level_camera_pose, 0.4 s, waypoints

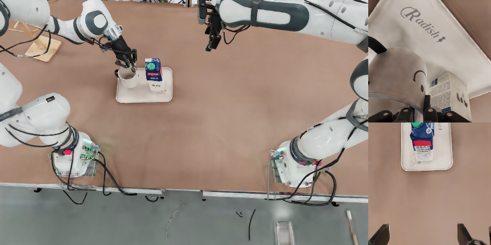R 98 749 665, -26 97 0, -1 0 100, 85. L -259 966 681, 40 81 -42, 67 5 74, 8. Camera 1086, 0 93 37, 100 0 0
R525687416474597500499500600085 L435742420540581458567505574008

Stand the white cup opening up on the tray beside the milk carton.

L435748420540581458567505574000
